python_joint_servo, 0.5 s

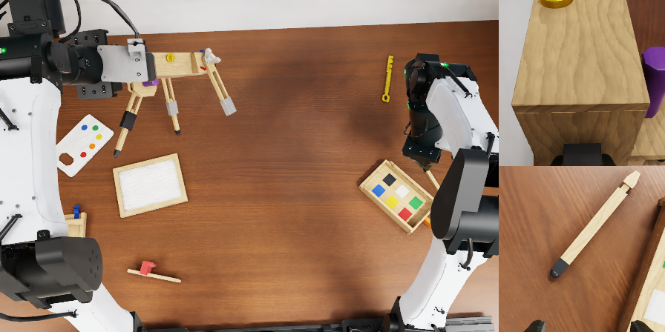R joints -7 120 94 -73 22 114, 349 -362 84, -20 -35 -92, -86 50 -1, 36. L joints 5 109 120 -69 22 92, 460 228 291, 52 -34 -79, -84 -4 -53, 14. Camera 27 32 896, 37 -2 -93, -5 -100 0
right.servo_j([-0.129, 2.092, 1.643, -1.280, 0.378, 1.990])
right.gripper.move(0.036)
left.servo_j([0.095, 1.899, 2.087, -1.201, 0.390, 1.603])
left.gripper.move(0.014)

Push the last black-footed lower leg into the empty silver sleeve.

right.servo_j([-0.142, 2.148, 1.666, -1.323, 0.468, 2.060])
right.gripper.move(0.037)
left.servo_j([0.095, 1.899, 2.087, -1.201, 0.388, 1.603])
left.gripper.move(0.000)
